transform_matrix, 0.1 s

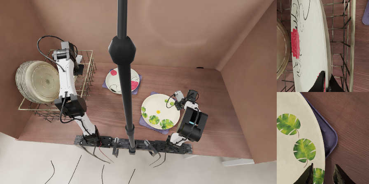R 328 -322 60, 53 11 -84, 46 -87 18, 21. L 351 397 303, 29 25 -92, 7 -97 -24, 3. Camera -180 -30 964, 54 2 -84, 8 -100 2
right matrix: 0.712 0.463 0.528 0.328 0.485 -0.868 0.106 -0.322 0.508 0.181 -0.842 0.060; gripper: 0.021
left matrix: 0.953 0.074 0.293 0.351 -0.003 -0.967 0.254 0.397 0.303 -0.243 -0.922 0.303; gripper: 0.003

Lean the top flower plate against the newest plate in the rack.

right matrix: 0.712 0.463 0.528 0.328 0.486 -0.868 0.105 -0.322 0.507 0.182 -0.843 0.060; gripper: 0.020
left matrix: 0.963 0.075 0.257 0.349 0.007 -0.967 0.256 0.401 0.268 -0.245 -0.932 0.293; gripper: 0.000
